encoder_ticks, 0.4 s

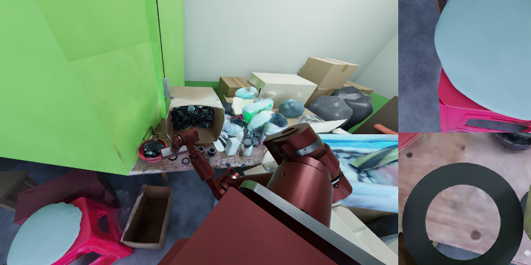R joints 131 -93 -87 -89 -14 96 17, 534 -340 106, 44 -19 -88, -39 -92 0, 57. L joints 64 89 -74 -78 8 51 -20, 584 410 31, 74 1 -68, 1 -100 -1, 74. Base. Head -46 43. Camera 103 -55 739, 48 -58 -65, -73 -68 7
3538,991,1056,1041,1887,3142,2238,57,2775,3056,1205,1166,2143,2634,1820,74,0,0,2048,1519,2537

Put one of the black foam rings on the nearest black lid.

3417,1086,1148,855,1992,3206,2151,52,2775,3056,1205,1166,2143,2633,1820,74,0,0,2048,1521,2537
